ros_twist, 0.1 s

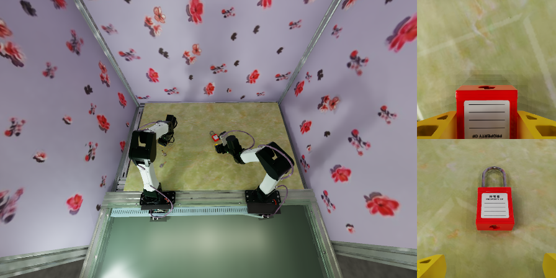R 343 -79 47, 69 42 -59, 52 -85 0, 68. L 374 311 31, 14 39 -91, 93 -36 0, 38. Camera -153 10 973, 49 0 -87, -2 -100 0

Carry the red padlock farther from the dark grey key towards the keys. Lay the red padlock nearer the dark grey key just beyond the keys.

right_twist: {linear: {x: 0.002, y: 0.000, z: 0.004}, angular: {x: 0.02, y: -0.02, z: -0.02}}
right_gripper: {position: 0.070}
left_twist: {linear: {x: 0.000, y: 0.000, z: 0.000}, angular: {x: 0.00, y: 0.00, z: 0.00}}
left_gripper: {position: 0.026}
